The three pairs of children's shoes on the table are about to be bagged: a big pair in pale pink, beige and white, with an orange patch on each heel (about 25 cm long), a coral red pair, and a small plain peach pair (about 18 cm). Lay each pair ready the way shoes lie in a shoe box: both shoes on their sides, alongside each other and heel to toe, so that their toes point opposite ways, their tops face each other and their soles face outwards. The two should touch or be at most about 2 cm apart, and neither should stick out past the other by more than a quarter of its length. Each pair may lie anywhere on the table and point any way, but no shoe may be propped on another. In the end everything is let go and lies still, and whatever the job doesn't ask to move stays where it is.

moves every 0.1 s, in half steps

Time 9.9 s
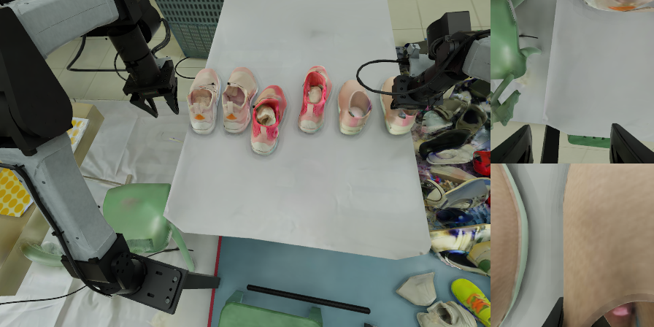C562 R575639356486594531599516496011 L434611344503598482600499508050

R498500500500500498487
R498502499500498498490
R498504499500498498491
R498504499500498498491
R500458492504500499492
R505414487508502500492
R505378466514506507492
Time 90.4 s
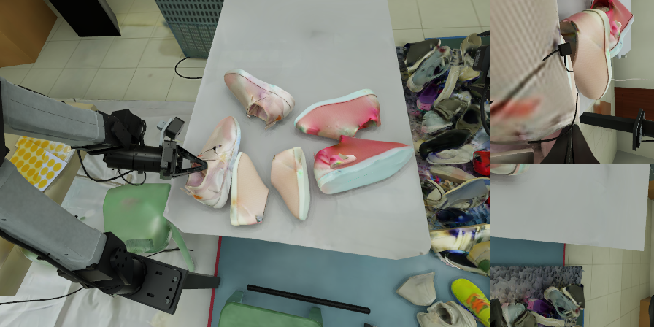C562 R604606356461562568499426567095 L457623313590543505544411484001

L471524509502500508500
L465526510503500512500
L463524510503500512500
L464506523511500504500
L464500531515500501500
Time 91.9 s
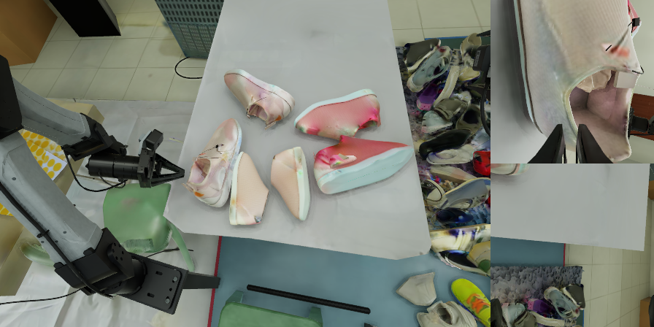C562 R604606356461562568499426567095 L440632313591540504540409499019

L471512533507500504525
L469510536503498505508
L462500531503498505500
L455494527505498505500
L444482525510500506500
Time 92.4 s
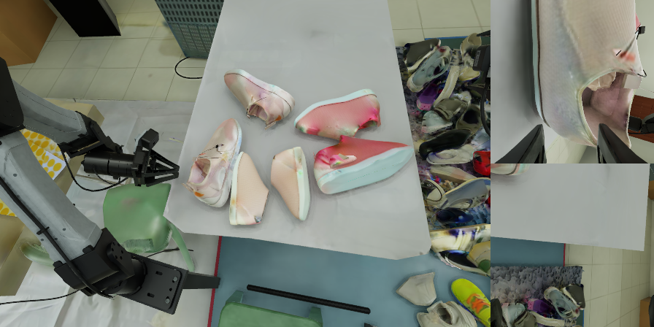C562 R604606356461562568499426567095 L435631315592540502540408505035

L438474525514502507500
L436458533520504516500
L435446540523506528500
L471450562524514550516
L503456583524516570516
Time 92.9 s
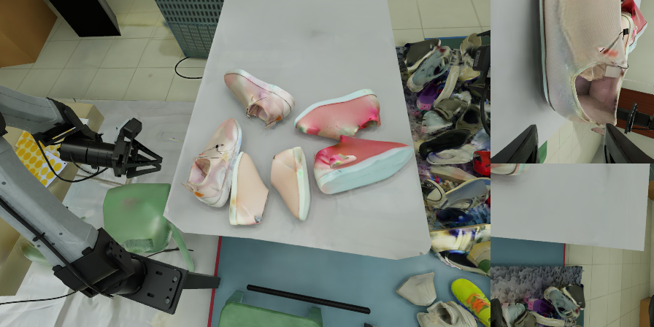C562 R604606356461562568499426567095 L428625319585552501552415497046

L536466592515514583537
L552468591506506587530
L546474586506496587527
L538478584510488586514
L524486577512484579506
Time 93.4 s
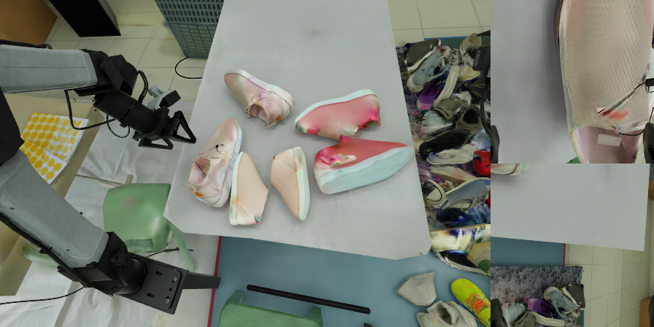C562 R604606356461562568499426567095 L442624330547588493587453483092

L515490575517484572500
L506498569519486555500
L502508563520488543500
L495506550515488527500
L495496542512492516500
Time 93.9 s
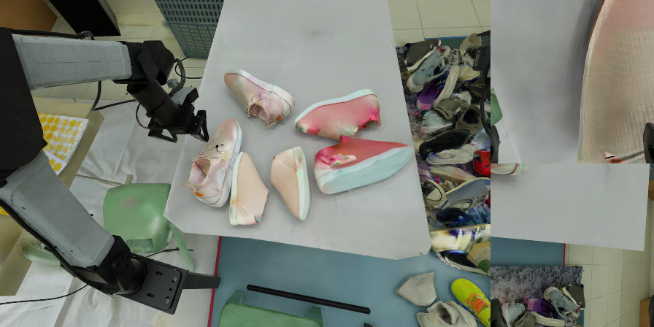C562 R604606356461562568499426567095 L444628335518598496597481485092

L497484542514494507500
L502480543515496503500
L505482540515498503500
L505480540515498501500
L507480539515500501500
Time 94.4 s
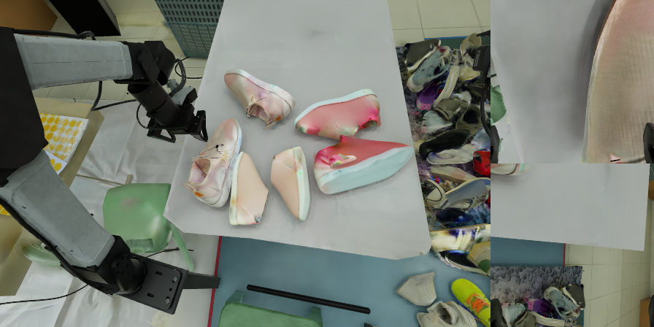C562 R604606356461562568499426567095 L443628335516599496598484487092

L507480539515500501500
L507480539515500501500
L507480539515500501500
L509480539514500499500
L509480539514500499500
L509480539514500499500
L507480539515500501500
L507480539515500501500
L507484531512500499500
L506486525510500500500
L506486525510500500500
L506488525510500500500
L506486525510500500500
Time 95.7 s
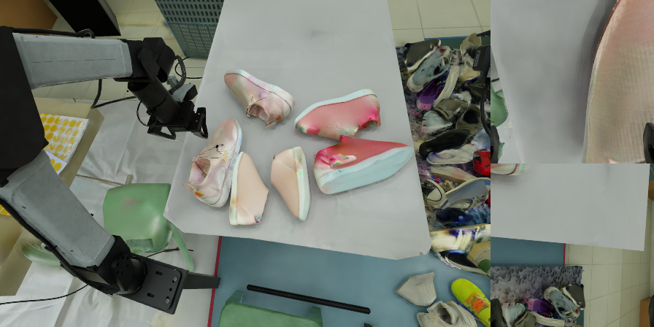C562 R604606356461562568499426567095 L444628337516599499598484486092

L505486523508500500500
L505486523508500500500
L505486523508500500500
L505486523508500500500
L505488523508500500500
L506462507511500493495
L503438487509502488495
L514432452509506475474
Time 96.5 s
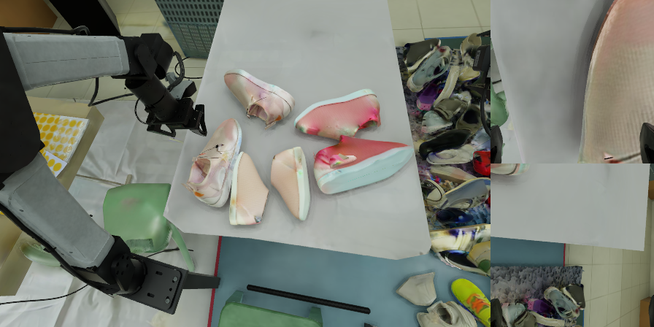C562 R604606356461562568499426567095 L444625338517599500598484486088

L529438421508510461477
L537458403502512454474
L544470397501514451484
L547474411499514451493
L546476426502514454500
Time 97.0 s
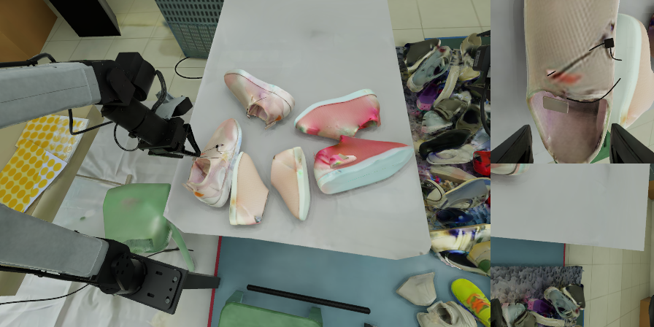C562 R604606356461562568499426567095 L450618317540592497590460481050

L544486451504510462500
L541496464503508469500
L528496481503506477500
L520492489505504485500
L514490497506504488500
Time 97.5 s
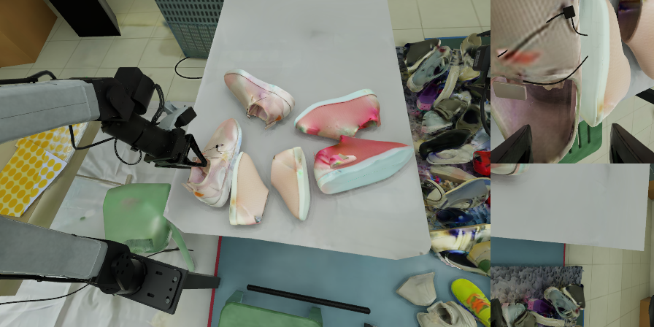C562 R604606356461562568499426567095 L454618312551586495584449479050

L509490496506504490500
L507490496504504493500
L507490496504502493500
L507490496504502493500
L505490497504502493500
L507490496504502493500
L507490496504502493500
L505490497504502493500
L505490497504502493500
L505490497504502493500
L507490496504502493500
L507490496504502493500
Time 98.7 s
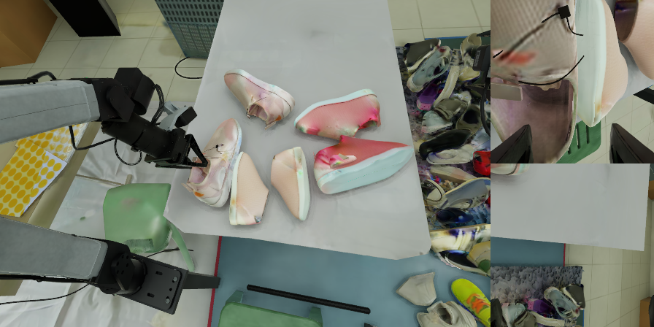C562 R604606356461562568499426567095 L455618312552585495583448479050

L506492499505502495500
L504492499505502495500
L504492499505502495500
L504492499505502495500
L504492499505502495500
L504492499505502495500
L504494499
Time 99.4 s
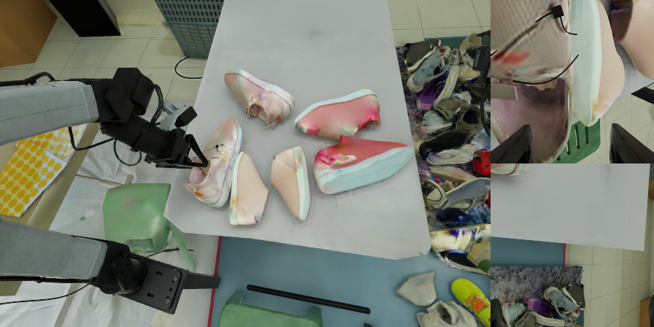C562 R604606356461562568499426567095 L455618311553585495582447478050

L504496499
L504496499
L502496501
L502496501
L512522499500500498500
L523550495496500499500
L530564487492500500500
L534570480488498501500
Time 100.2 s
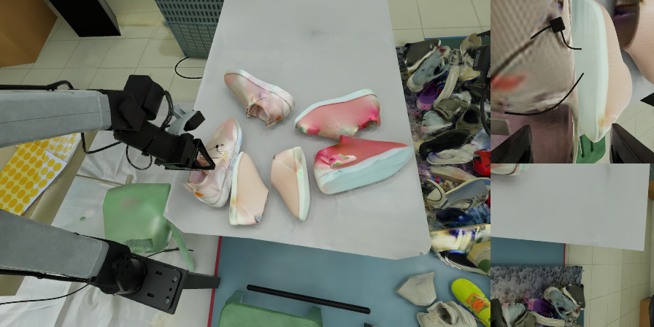C562 R604606356461562568499426567095 L458624312554584497581447474050

L531556483490496500500
L525548484490496500500
L517538486490496500500
L514532489490496502500
L508522490492496502460
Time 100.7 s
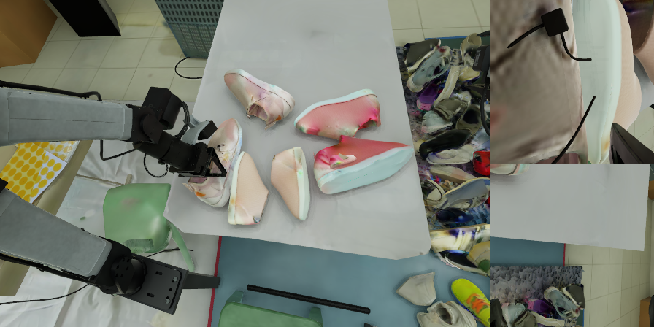C562 R604606356461562568499426567095 L463631311554584496581447476050

L504516493494496501460
L502512491494498501471
L492516494495496505488
L491516496497498507493
L491516496497498507494
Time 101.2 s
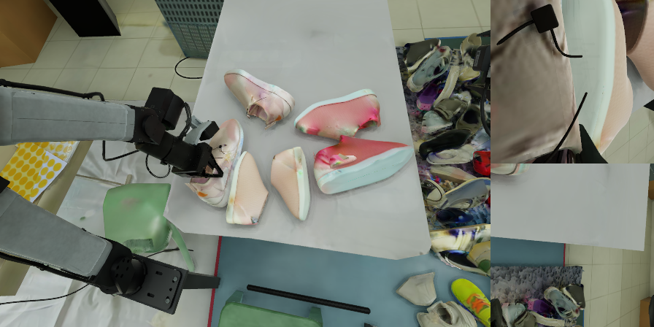C562 R604606356461562568499426567095 L464631311556583495580444477006

L491516496497498507494
L491516496497498507494
L481512496495496495494
L469506499494496483494
L464500502493498469494
L463498507495502462495
L467500508497504462495
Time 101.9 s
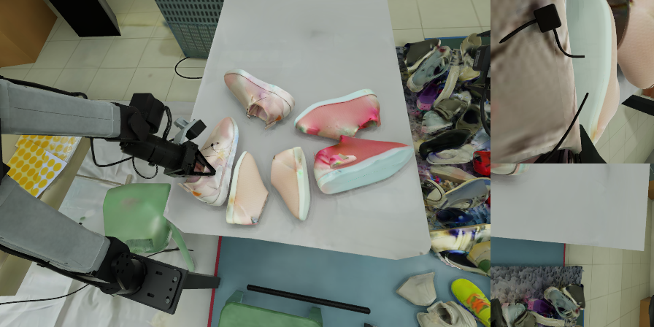C562 R604606356461562568499426567095 L460629311571571494568430480006

L469502509499504461495
L473506508500504465495
L475510506501506467495
L478512503503506469495
L480514503503506470495
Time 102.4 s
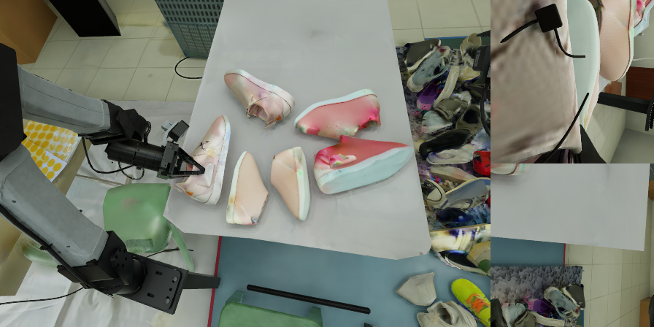C562 R604606356461562568499426567095 L454628312586550493549414483006

L484516502504506474495
L484516502505506476495
L488516501503506479495
L492516500504506481495
L496516501506506488495
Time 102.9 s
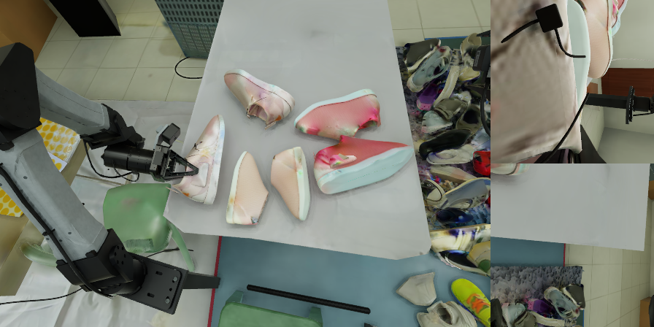C562 R604606356461562568499426567095 L450628312593536492534407484005

L500514500505506495495
L502512501503506497495
L502510501
L502510501
L502510501
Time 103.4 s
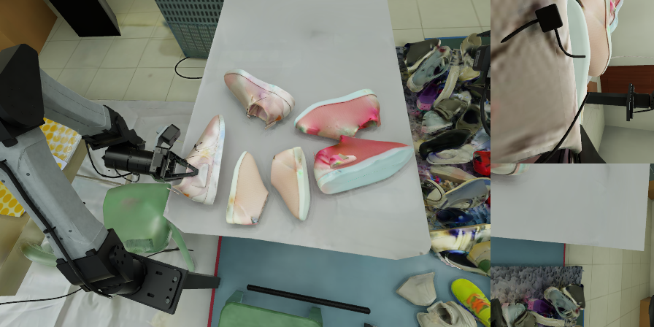C562 R604606356461562568499426567095 L450629312594534492532407481005

L502510501
L502510501
L496510499499500506516
L489512496499500515516
L479514497499500523528
L470510497499498531517
L463514498500498537522
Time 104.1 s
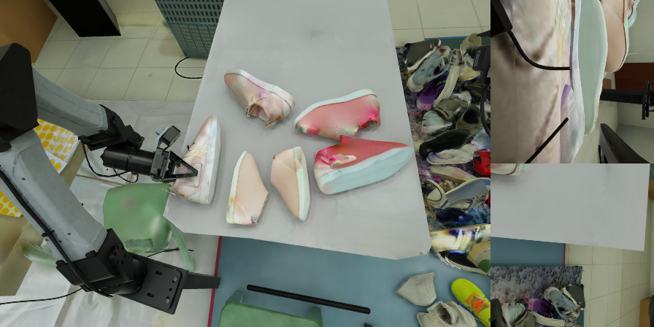C562 R604606356461562568499426567095 L448631312589545492542412478040

L459518499499496539514
L459518499497496542525
L463514498497496542519
L458494506497496531511
L453476511499496521500
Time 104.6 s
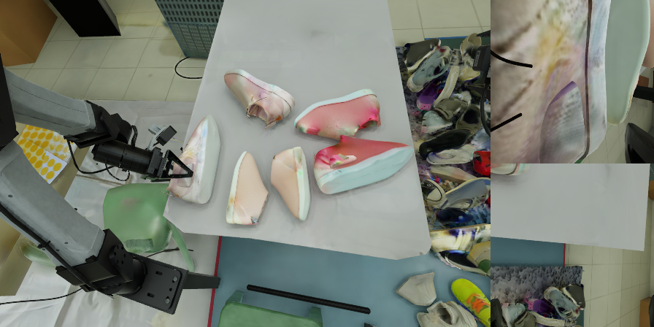C562 R604606356461562568499426567095 L442633312577563492561424478070

L450460514501496512500
L444452523507498511500
L447442537510500518500
L452438548513500528500
L483450578513496548512
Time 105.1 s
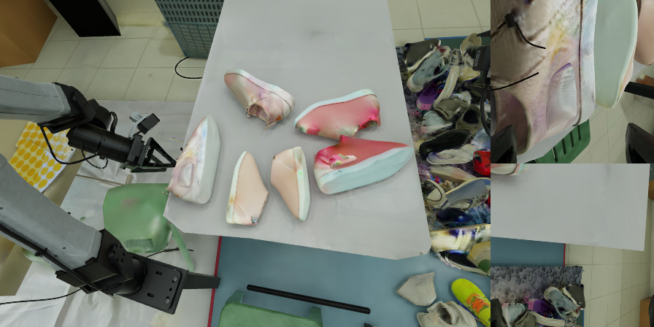C562 R604606356461562568499426567095 L434623316571571494568430478073

L514464595509490564512
L541486599500482570516
L542502595494472573511
L530512584495464569506
L520518578498462564500
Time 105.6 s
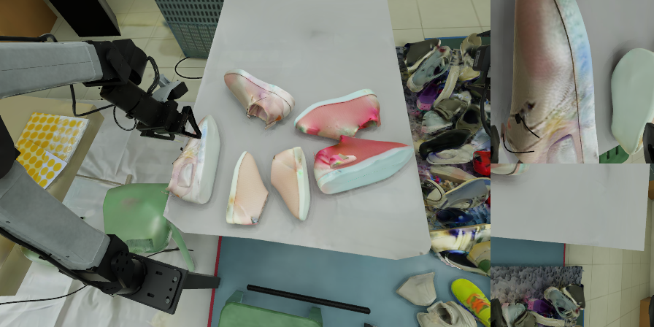C562 R604606356461562568499426567095 L444620332540592499588461475092

L503532559500466551500
L497538548501472541500
L489526533502480528500
L489514525502486518500
L491504523505490511500
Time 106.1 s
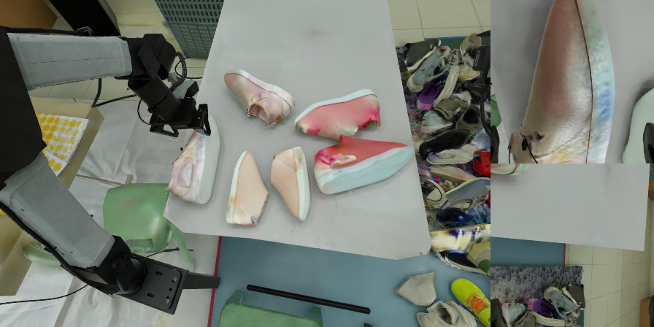C562 R604606356461562568499426567095 L446626338518598501597482487092

L493502522504494507500
L496502517503496505500
L498502517503496505500
L498500517503496505500
L498502517
